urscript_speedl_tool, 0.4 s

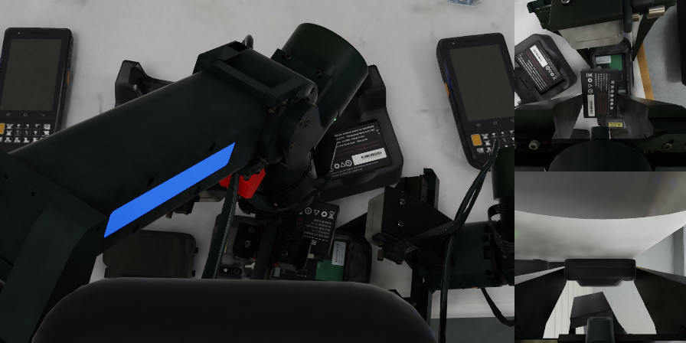R 78 833 383, -88 45 13, -15 1 -99, 68. L 30 775 400, 13 98 15, -26 18 -95, 45. Camera 849, 0 87 50, 100 0 0

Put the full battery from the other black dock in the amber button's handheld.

speedl(in_tool([0.000, 0.000, 0.000, 0.00, 0.00, 0.00]), a=5) # right
rq_move(172) # right
speedl(in_tool([0.041, 0.020, 0.015, -0.01, 0.05, -0.26]), a=5) # left
rq_move(255) # left
